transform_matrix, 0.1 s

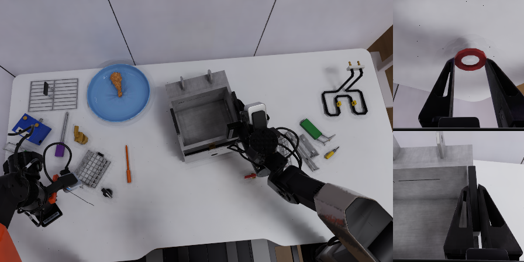R 420 -111 156, 94 19 -29, 18 -98 -7, 9. L 207 422 40, -15 21 -97, -82 -57 0, 32. Camera 168 20 837, 27 -3 -96, -10 -100 0
right matrix: 0.294 0.178 0.939 0.420 -0.011 -0.982 0.189 -0.111 0.956 -0.066 -0.287 0.156; gripper: 0.009
left matrix: 0.548 -0.823 -0.150 0.207 -0.795 -0.568 0.213 0.422 -0.261 0.002 -0.965 0.040; gripper: 0.032

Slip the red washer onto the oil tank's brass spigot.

right matrix: 0.309 0.173 0.935 0.411 0.001 -0.983 0.182 -0.113 0.951 -0.055 -0.304 0.149; gripper: 0.000
left matrix: 0.548 -0.823 -0.148 0.207 -0.796 -0.567 0.213 0.422 -0.259 0.002 -0.966 0.040; gripper: 0.000
